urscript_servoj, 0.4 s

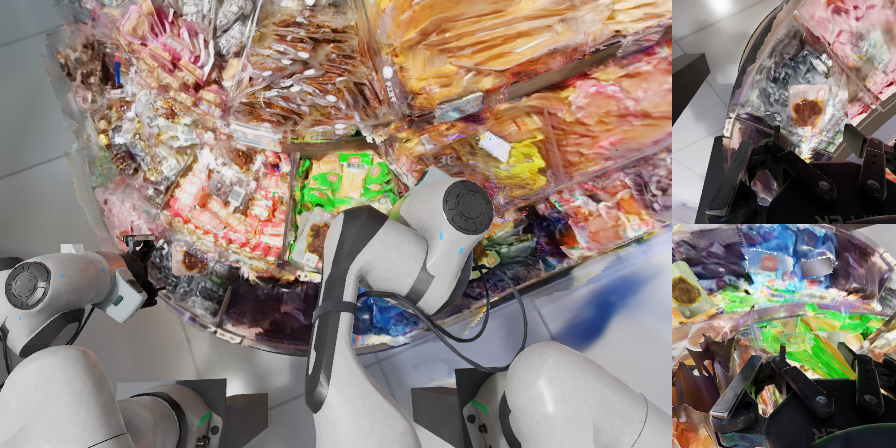R joints -40 -73 93 -162 103 113 -37, 319 -88 952, 17 20 -96, -20 97 17, 65. L joints -67 -63 133 -156 120 152 48, 302 366 814, 25 -23 -94, 97 0 26, 78. Camera 78 9 1852, 28 -1 -96, -4 -100 0
servoj([-0.7037, -1.2668, 1.6266, -2.8227, 1.8009, 1.9649, -0.6442]) # right
rq_move(66) # right
servoj([-1.1723, -1.0986, 2.3214, -2.7208, 2.0884, 2.6480, 0.8373]) # left
rq_move(28) # left

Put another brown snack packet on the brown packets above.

servoj([-0.6802, -1.2791, 1.5571, -2.8331, 1.7393, 1.9356, -0.6254]) # right
rq_move(69) # right
